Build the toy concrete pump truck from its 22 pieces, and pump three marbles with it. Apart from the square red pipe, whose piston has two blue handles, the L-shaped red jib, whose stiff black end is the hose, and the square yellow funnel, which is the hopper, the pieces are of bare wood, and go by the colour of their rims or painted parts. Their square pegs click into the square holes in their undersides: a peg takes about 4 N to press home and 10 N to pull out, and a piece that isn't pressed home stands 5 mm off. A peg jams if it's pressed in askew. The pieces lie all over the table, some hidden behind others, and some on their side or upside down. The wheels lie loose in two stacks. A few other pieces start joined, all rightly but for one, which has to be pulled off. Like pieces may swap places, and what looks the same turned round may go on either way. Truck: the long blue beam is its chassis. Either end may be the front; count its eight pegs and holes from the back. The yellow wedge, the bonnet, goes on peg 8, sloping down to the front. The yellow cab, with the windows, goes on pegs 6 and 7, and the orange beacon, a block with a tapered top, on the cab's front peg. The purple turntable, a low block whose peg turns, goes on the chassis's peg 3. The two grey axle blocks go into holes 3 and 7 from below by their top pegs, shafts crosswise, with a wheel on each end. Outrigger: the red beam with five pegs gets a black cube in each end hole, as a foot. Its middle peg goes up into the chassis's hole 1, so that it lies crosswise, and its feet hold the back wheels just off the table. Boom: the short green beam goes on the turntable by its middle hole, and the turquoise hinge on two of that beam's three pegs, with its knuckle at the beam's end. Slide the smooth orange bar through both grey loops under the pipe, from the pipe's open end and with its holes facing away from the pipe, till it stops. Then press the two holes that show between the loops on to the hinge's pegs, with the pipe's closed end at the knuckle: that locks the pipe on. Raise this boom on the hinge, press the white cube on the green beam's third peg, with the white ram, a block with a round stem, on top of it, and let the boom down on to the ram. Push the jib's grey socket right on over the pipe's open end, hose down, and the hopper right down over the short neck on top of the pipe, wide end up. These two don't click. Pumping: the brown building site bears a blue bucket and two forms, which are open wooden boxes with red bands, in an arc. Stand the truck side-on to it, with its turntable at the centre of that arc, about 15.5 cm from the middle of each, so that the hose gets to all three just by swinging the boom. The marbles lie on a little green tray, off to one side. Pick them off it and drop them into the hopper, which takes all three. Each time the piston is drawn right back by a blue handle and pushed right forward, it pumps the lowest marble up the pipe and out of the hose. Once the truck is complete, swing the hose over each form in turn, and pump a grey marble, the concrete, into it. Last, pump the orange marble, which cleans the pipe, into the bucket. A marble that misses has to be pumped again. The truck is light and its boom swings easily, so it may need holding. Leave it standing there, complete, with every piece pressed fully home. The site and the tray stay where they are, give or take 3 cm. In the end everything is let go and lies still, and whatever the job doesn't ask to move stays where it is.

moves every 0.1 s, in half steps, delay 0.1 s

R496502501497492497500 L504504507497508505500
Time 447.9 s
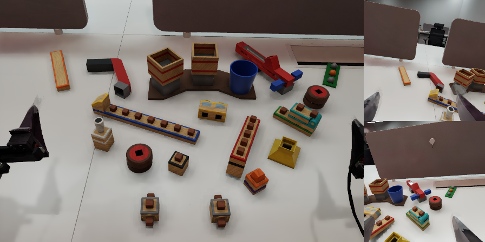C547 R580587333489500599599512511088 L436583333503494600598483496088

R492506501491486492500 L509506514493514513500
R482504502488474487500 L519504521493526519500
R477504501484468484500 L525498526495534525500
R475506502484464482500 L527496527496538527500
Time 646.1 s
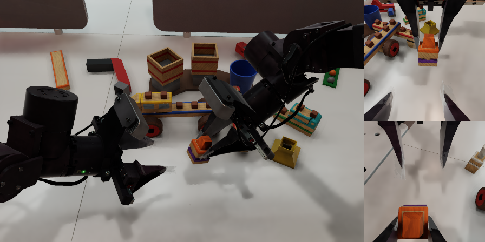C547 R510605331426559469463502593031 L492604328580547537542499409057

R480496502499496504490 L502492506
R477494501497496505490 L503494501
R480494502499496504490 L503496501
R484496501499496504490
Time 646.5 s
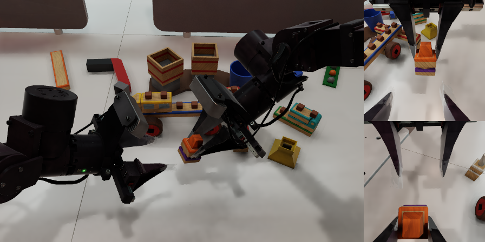C547 R505604331425557467460502592031 L493603328581546538542500409057

R485496500
R484496501497498505490
R485496500
R492498501
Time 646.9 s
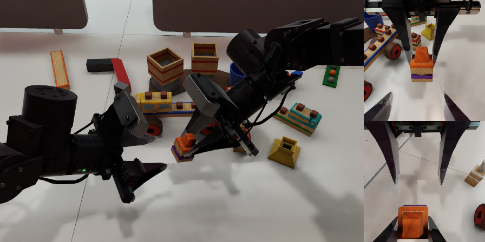C547 R503604331425556465459502591031 L493603329581545538542500409057

R496496501
R496496501
R496496501
hold
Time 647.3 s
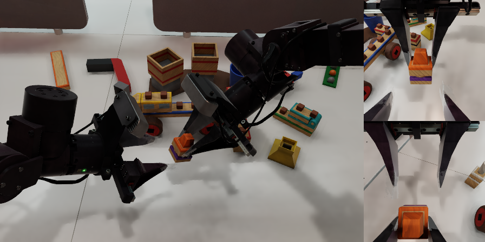C547 R503604331424555465459502591031 L493603328581545538542500409057

hold
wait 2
L514510504
L526518509
L525518513
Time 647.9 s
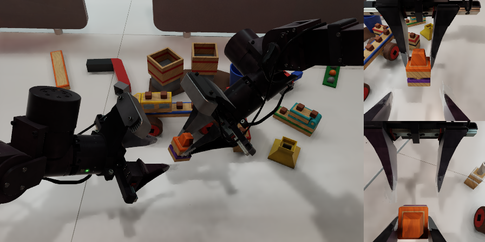C547 R503604331424555465459502591031 L495605329581546536541499409057

L519514515502498499500
L517510514
L514506510
L507502510
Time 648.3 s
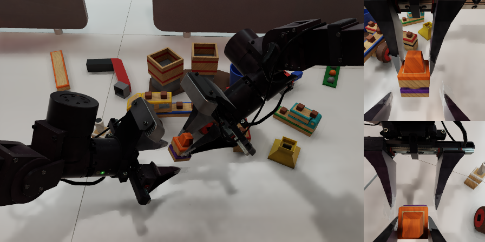C547 R502604331424555465459502591031 L499608330582545536541498409057

L507502510
L510504512
L512504511
L510502512
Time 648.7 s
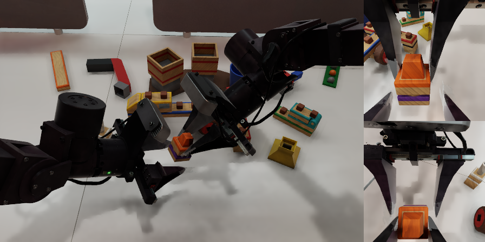C547 R502604331424555465459502591031 L501609331582545536541499409057

L505500509
L500498506
L499498504501498502460
L499498504501498502460
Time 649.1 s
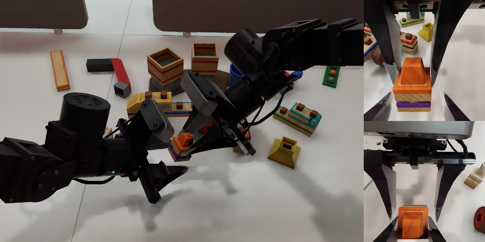C547 R502604331424555465459502591031 L502609332582545536541499409044

L499500503500500500460
L498502501500500500470
L500502500500500500470
L500502500500500500470
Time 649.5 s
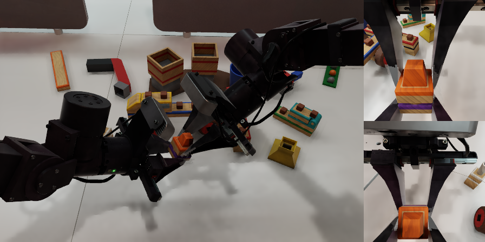C547 R502604331424555465459502591031 L502609332581545537541499409030

hold
hold
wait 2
R502498499 L499502498
R502496499 L497506499
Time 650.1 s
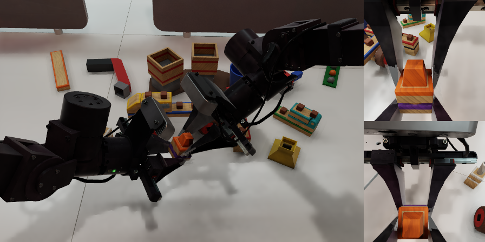C547 R503604332424555465459502591031 L502609332582545537541499409030

R504492501 L497508499
R505488503 L497510497
R505486503 L495512497
R505484503 L492518496
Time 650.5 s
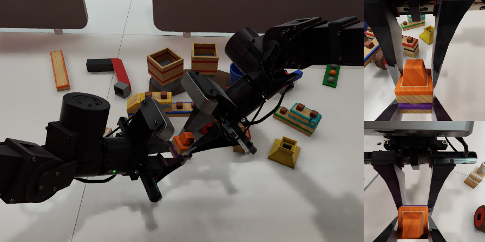C547 R503603332425556465459503591031 L502608332583542537541500409030

R505482503 L490522495495500504490
R505480503 L488524495494498506490
R507478502 L487528493494498508490
R507476502 L485534492492498509490
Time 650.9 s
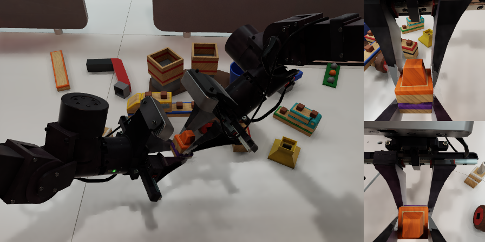C547 R503602332426557465458502591031 L503608332584540536539501408030

R505478503 L485534492492496509490
R505478503 L485534492491496511490
R505480503 L483536493491496511490
R503480503 L483536493489496512490
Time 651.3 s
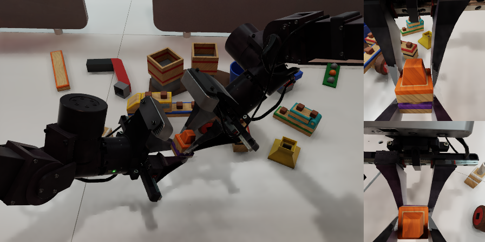C547 R504602332426557465458502591031 L503607332585539536539501408030

R503480503 L483536493489496512490
R505480503 L482536491489496512490
R503484501 L482538491489496512490
R501488502 L481542492488496514490
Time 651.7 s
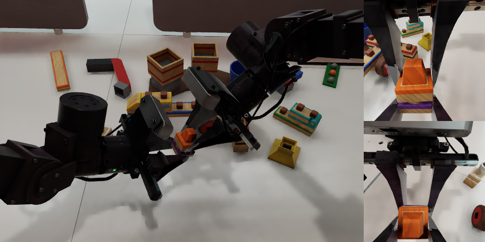C547 R504601332426557465458502591031 L503606332585537536539501408030

R501488502 L481542492488496514490
R501488502 L480544490488494514490
R500490500 L480544490488494514490
R500492500 L480546490488494514490
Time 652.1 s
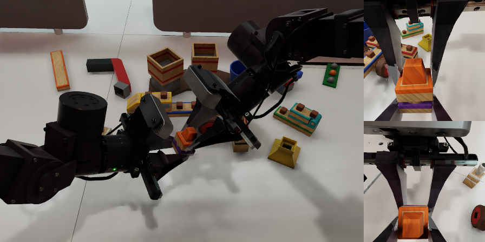C547 R504601332426557465459502591031 L503606333585537536539502408030

R501492502 L480546490488496514490
R500492500 L480546490488496514490
R500490500 L480548490486494517490
R501488502 L478550490485492517490
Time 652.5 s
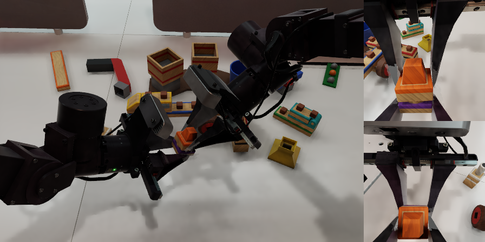C547 R504601332425557465459502591031 L503606333586537537539502408030

R501486502 L478552490485490517490
R500486500 L475556489483490518490
R498484501 L474558490481490521490
R498482501 L473560488481488521490
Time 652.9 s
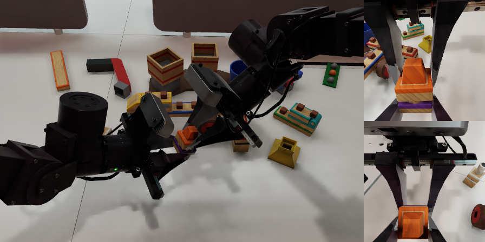C547 R504600332426557465459503591031 L504605333585536537540502408030

R497480499 L470564486480488523490
R497480499 L469568487478488524490
R496482501 L469570487480488523490
R496484499 L469572487480488523490
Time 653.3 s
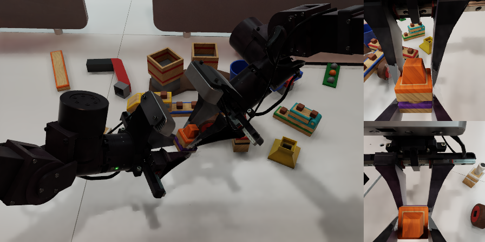C547 R505599332426557465459504591031 L504604333585536539541502409030

R496486499 L469570487480490523490
R496486499 L469570487478490524490
R496486499502498506490 L469570487478490524490
R495486497 L466572486478490524490
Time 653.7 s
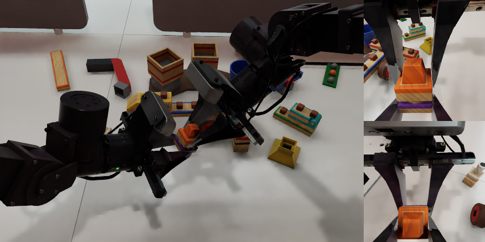C547 R505599332426557465459503591031 L504604333585536539541502409030

R495488497 L466572486478490524490
R495490497 L468574485478490524490
R495492497 L468574485478490524490
R495492497 L466574486478490524490
R495490497 L466574486478490524490
R496488499 L468574485478490524490
R497488499 L468576485478490524490
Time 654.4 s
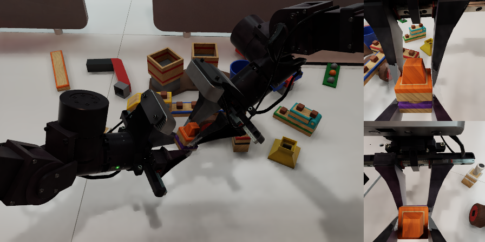C547 R505598333426557465459503591031 L504603333585535540541502409030

R497488499 L466578486476490524490
R499486498 L465578484476490524490
R499486498 L467578483476490524490
R501486497 L467582481475492527490
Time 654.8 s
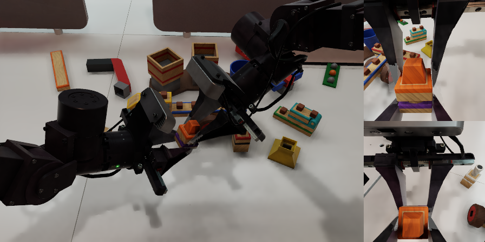C547 R505597333426557465459502591031 L505602334585533540542503409030

R501486497 L465584482473490527490
R501484497 L464586480473490527490
R501484497 L464588480473490527490
R501488497 L462590480473490527490
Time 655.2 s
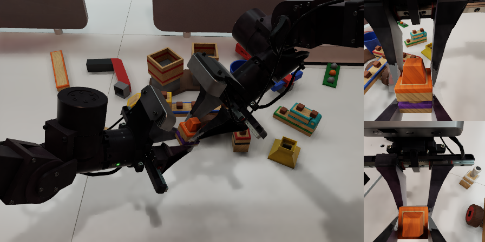C547 R505595333426557465458501591031 L505601334586532540541504409030

R501490496 L462592479471490528490
R499492496 L462594479471490528490
R499492496 L462594479471490528490
R499492496 L462594479471490528490
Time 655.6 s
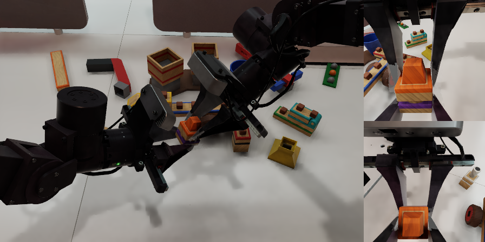C547 R505595333426557465458501591031 L505601334586531541541504409030

R499492496 L462594479472490530490
R499492498 L462594479470490531490
R499492498 L462594479470490531490
R499494496 L462596479470490531490
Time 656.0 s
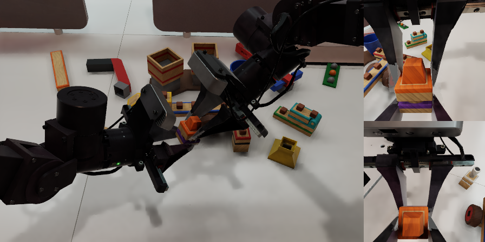C547 R506595333426557465459501591031 L505600334586531540541504409030

R499496496 L462598479470490531490
R499496496 L462596479472490530490
R499496496 L459598477470490531490
R497496497 L459598477470490531490
R497498497 L459598477470490531490
R497498497 L459598477469490529490
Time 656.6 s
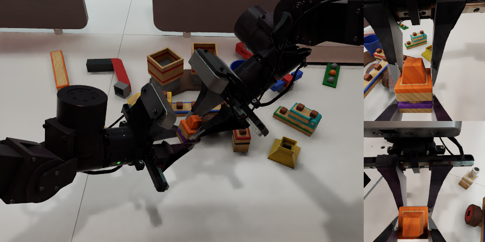C547 R506595333425557465459501591031 L505600334586531540541504409030

R497498497 L459600477467490529490
R497498499501500502490 L460598479468488531490
L460600479468488531490
L460600479468488531490
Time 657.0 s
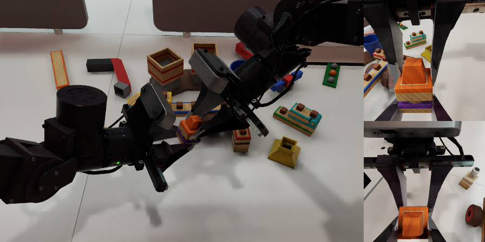C547 R506594333425556465459502591031 L505600334586531540541504409030

L460598479468488531490
L460600479468488531490
L460600479468488531490
L460598479467488529490
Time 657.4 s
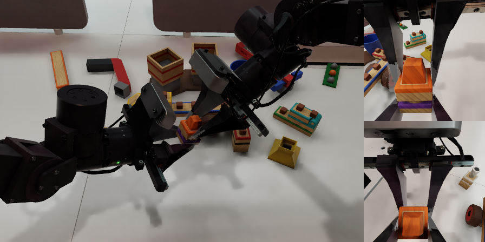C547 R506592333423554465460502591031 L504604333584536539542501409030

R501510502505500494490 L467578483474490525490
R518570517511506467490
R521574521512506465490 L501494504
R519560521513506469490
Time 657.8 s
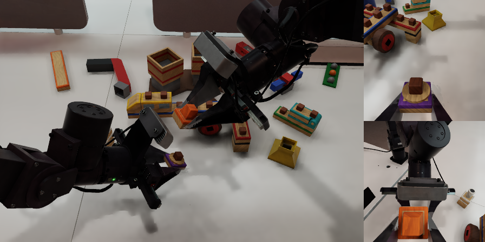C547 R503588331419545462457500590031 L500615331577551538546496411030

R518546517513506475490
R515536514512504479490
R512528513511504482490
R509520510508502487490
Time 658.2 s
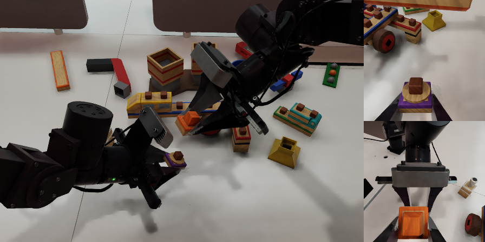C547 R505592332422552464459501591031 L500615331577550538546496411030

R506512506506502492490
R504506505
R503504503
hold
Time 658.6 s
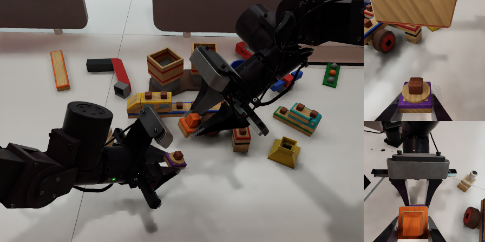C547 R505593333424555466459500591031 L500615331577550538546496411030

hold
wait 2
L501510491501502497490
L501520485
L502530474505504496490
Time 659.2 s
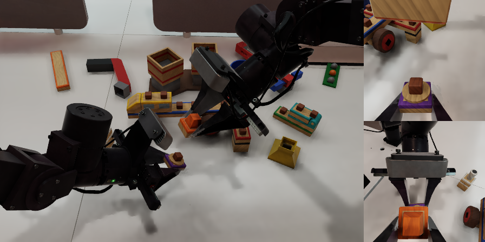C547 R505593333424556466459500591031 L499617330578550538546496411030

L505534471509504495490
L507536470508504493490
L508532472510502493490
R493502511500506494490 L505526477510502493490
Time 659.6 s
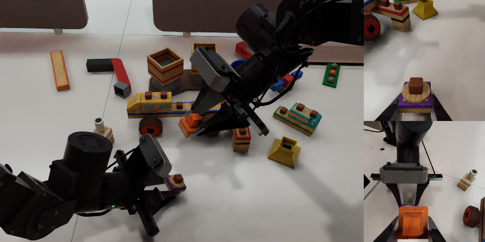C547 R505593333424556466459500591031 L500626323580548537543498410030

R486502523503514489490 L504520486508502493490
R479500538503522482490 L505510494506500494490
R473502548503528476490 L504504499
R471506553502532474490 L501502502
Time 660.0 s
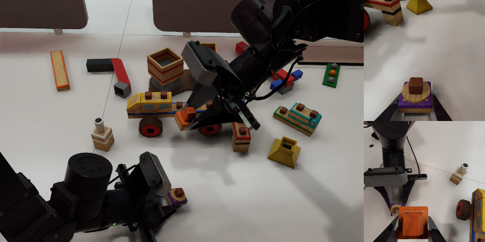C547 R502593339427564477470500595031 L501629321581544538542500409030

R473510553500532473490 L500506500
R473510555500530475490 L499506498
R475512552501530477490
R473518548500526479490 L499500498500500500522
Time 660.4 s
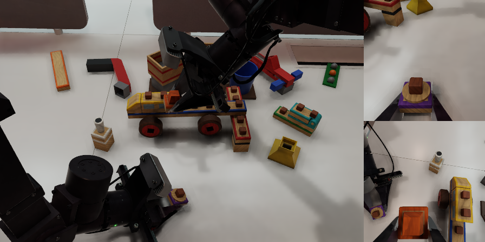C547 R497594350435576492489501599031 L501630321581544538542500409030

R473520548498522482490 L499500498500500500522
R473524546498514488490 L497502499498500501518
R473526542499510492490
R483518524498506494490
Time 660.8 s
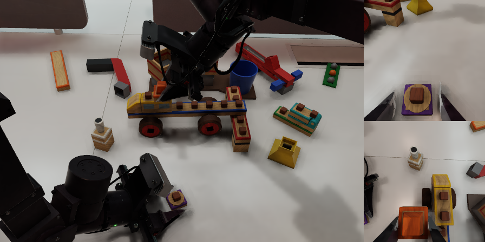C547 R491598359441581498499501600031 L501630321581544538543500410051

R483516520 L494484494
R482516523 L489472493499502503500
R482520523 L487474492497502505500
R488516514 L489490491494502506500
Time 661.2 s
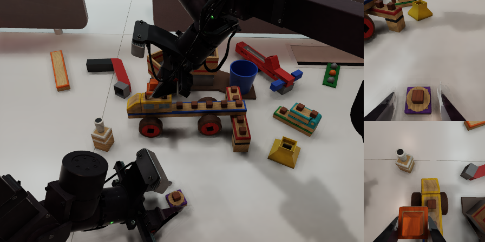C547 R488601363442581498500502600031 L499624320581544538543500410051

R494506506 L491494492489502518500
R499502503 L494492494488502527500
L490498495488500527500
L487508492485500532500
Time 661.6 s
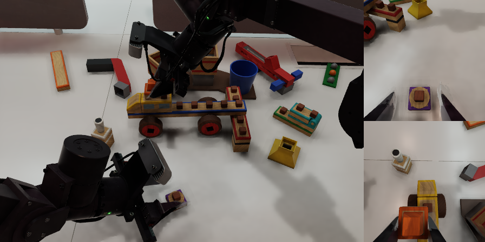C547 R488601364442581498500502600031 L498621320576555536542500409051

L490506495482500537500
R498504501 L491502497483500539500
L487504493482500541500
L487506493482500541500
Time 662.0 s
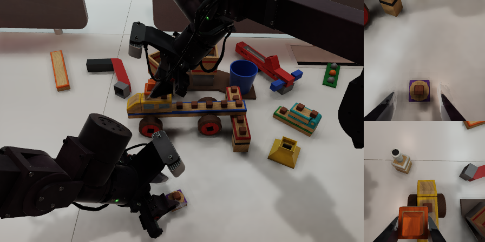C547 R488602364442582498500502600031 L498620320562573529542500409051

L487506493482500541500
L487504493482500541500
L487502493482500541500
L487502493488498527500
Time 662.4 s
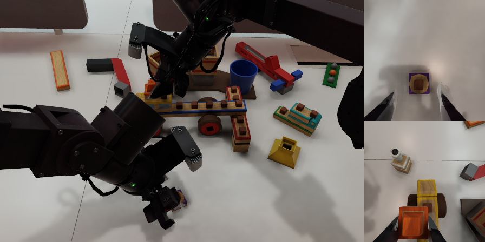C547 R488602364442582498500502600031 L498620320542589520541501409051

L487504493493498513500
L491504497
hold
hold
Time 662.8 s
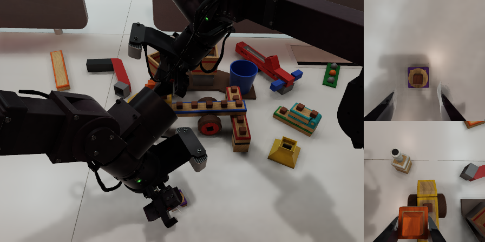C547 R488602364442582498500502600031 L496620319537591517542500409051

R497500505501498502490 L505516503
R494502508 L511530507
R496504508 L516532510
R499502504 L515526508
R499502503500496500490 L513520507
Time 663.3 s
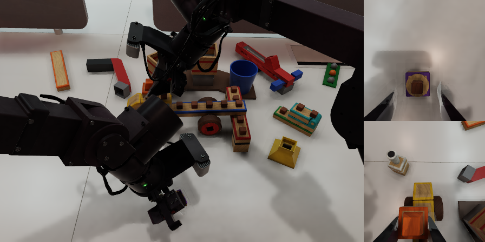C547 R486602366442581499500501600031 L499627320536592517542500409051

L508512506
R499504503 L506510505
R495504506499496503490 L506512505
R494506508 L506514505
